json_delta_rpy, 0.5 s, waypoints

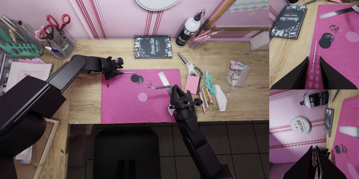R 470 -249 132, 97 23 2, -2 17 -99, 9. L 586 4 47, 16 -68 -72, -99 -15 -7, 31. Camera 368 -53 613, 19 -2 -98, -1 -100 2

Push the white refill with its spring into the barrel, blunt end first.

{"right": {"position": {"x": 0.0, "y": -0.1, "z": -0.1}, "grip": 0.00}, "left": {"position": {"x": 1.5, "y": 3.5, "z": -13.7}, "rotation": {"roll": -0.2, "pitch": -0.2, "yaw": 0.2}, "grip": 0.22}}
